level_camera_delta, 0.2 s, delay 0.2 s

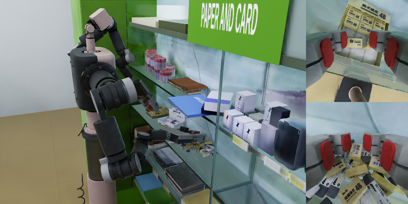R 268 694 1365, 75 30 59, 63 -7 -77, 26. L 8 711 1792, 54 82 17, 60 -24 -76, 53. Camera 744, 0 34 94, 100 0 0

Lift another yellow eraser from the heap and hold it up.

R498482498501500498499 L499485498503506501508
